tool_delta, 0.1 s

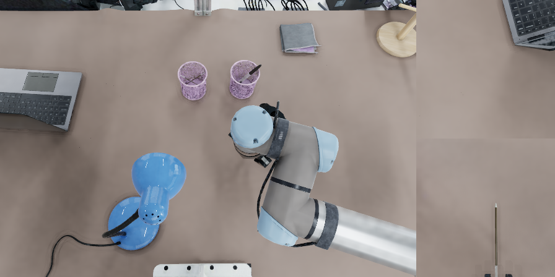R 125 752 235, 14 98 14, 71 0 -71, 19. L -827 569 217, -9 100 0, 94 8 -32, 87. Camera 796, 1 94 34, 100 -1 0

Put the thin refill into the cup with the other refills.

R508500511500500500499 L500500500500500500501
